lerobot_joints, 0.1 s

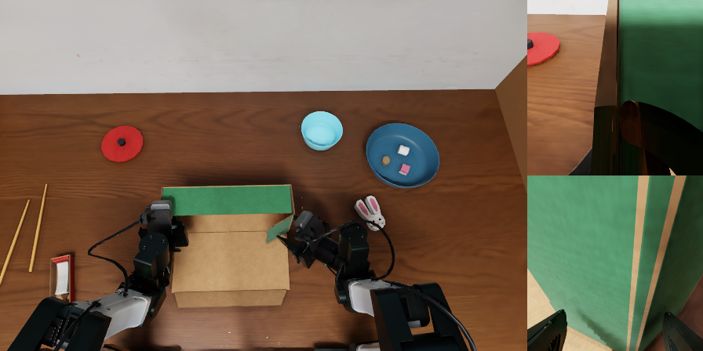R joints 7 93 15 49 -42 -20, 303 -107 66, 58 73 -37, 78 -63 -2, 59. L joints -20 91 14 53 -18 -9, 354 185 82, 93 1 -36, 2 -100 1, 9. Camera 78 -32 896, 41 -2 -91, -2 -100 1
{"right_j1.pos": 6.8, "right_j2.pos": 93.4, "right_j3.pos": 14.5, "right_j4.pos": 49.2, "right_j5.pos": -42.0, "right_j6.pos": -19.6, "right_grip.pos": 65, "left_j1.pos": -20.1, "left_j2.pos": 90.5, "left_j3.pos": 14.0, "left_j4.pos": 53.5, "left_j5.pos": -18.0, "left_j6.pos": -9.0, "left_grip.pos": 10}

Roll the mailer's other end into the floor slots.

{"right_j1.pos": 6.8, "right_j2.pos": 91.6, "right_j3.pos": 14.9, "right_j4.pos": 49.6, "right_j5.pos": -42.3, "right_j6.pos": -18.6, "right_grip.pos": 65, "left_j1.pos": -20.1, "left_j2.pos": 90.5, "left_j3.pos": 14.0, "left_j4.pos": 53.5, "left_j5.pos": -18.0, "left_j6.pos": -9.0, "left_grip.pos": 0}
